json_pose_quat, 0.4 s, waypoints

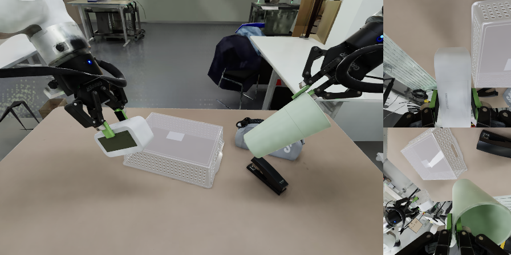R 393 -223 277, -7 69 -72, -66 -57 -49, 4. L 378 176 196, -23 -42 -88, 93 -37 -6, 48. Camera 20 10 484, 78 -1 -62, 0 -100 2
{"right": {"position": [0.393, -0.223, 0.277], "rotation": [0.340, -0.872, 0.313, 0.161], "gripper": 0.004}, "left": {"position": [0.378, 0.176, 0.196], "rotation": [0.113, 0.798, 0.550, -0.221], "gripper": 0.048}}

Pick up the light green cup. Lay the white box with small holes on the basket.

{"right": {"position": [0.429, -0.164, 0.299], "rotation": [0.512, -0.828, 0.179, 0.140], "gripper": 0.000}, "left": {"position": [0.424, 0.135, 0.198], "rotation": [0.082, 0.652, 0.684, -0.317], "gripper": 0.008}}
